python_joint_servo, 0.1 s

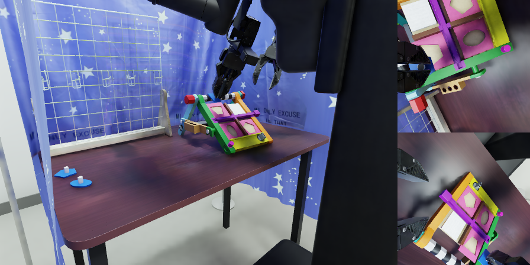R joints -60 -97 77 -140 -3 -7 56, 263 -198 216, 0 42 -91, 71 64 30, 60. L joints 81 156 62 -143 -40 9 -89, 274 36 193, 43 8 -90, 35 90 25, 11. Camera -332 594 281, 76 -59 -27, -61 -79 -1
right.servo_j([-1.042, -1.691, 1.335, -2.440, -0.055, -0.114, 0.980])
right.gripper.move(0.060)
left.servo_j([1.412, 2.718, 1.080, -2.494, -0.693, 0.165, -1.561])
left.gripper.move(0.011)

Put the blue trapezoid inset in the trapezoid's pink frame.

right.gripper.move(0.061)
left.servo_j([1.475, 2.791, 1.050, -2.449, -0.763, 0.275, -1.577])
left.gripper.move(0.000)
